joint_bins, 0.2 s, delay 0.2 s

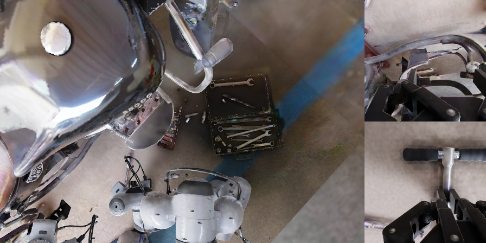R joints 35 16 21 -147 -15 156 4, 215 98 -14, -5 -8 -100, -90 43 1, 15. L joints 4 -62 8 -160 3 126 6, 348 323 367, 47 1 -88, -2 100 0, 89. Camera 314 -201 1399, 8 -6 -100, -50 -87 1

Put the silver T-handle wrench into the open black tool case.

121 104 134 121 149 114 108 1 128 128 128 128 128 128 128 254
